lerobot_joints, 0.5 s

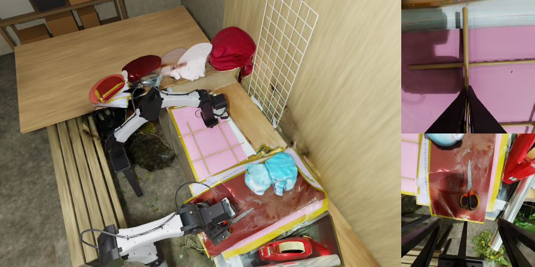R joints -6 69 62 -60 -5 -11, 272 -293 187, 41 5 -91, 11 -99 0, 98. L joints -8 139 120 -60 0 -3, 511 204 46, 19 -2 -98, -10 -99 0, 5. Camera 107 -501 1195, 24 50 -83, 90 -43 0
{"right_j1.pos": -6.1, "right_j2.pos": 69.0, "right_j3.pos": 62.2, "right_j4.pos": -59.7, "right_j5.pos": -5.3, "right_j6.pos": -11.1, "right_grip.pos": 100, "left_j1.pos": -8.4, "left_j2.pos": 138.8, "left_j3.pos": 120.3, "left_j4.pos": -60.3, "left_j5.pos": -0.5, "left_j6.pos": -2.7, "left_grip.pos": 5}

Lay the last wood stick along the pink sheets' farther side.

{"right_j1.pos": -6.1, "right_j2.pos": 69.0, "right_j3.pos": 62.2, "right_j4.pos": -59.7, "right_j5.pos": -5.3, "right_j6.pos": -11.1, "right_grip.pos": 100, "left_j1.pos": -8.4, "left_j2.pos": 136.0, "left_j3.pos": 120.8, "left_j4.pos": -61.0, "left_j5.pos": -0.5, "left_j6.pos": -2.8, "left_grip.pos": 92}
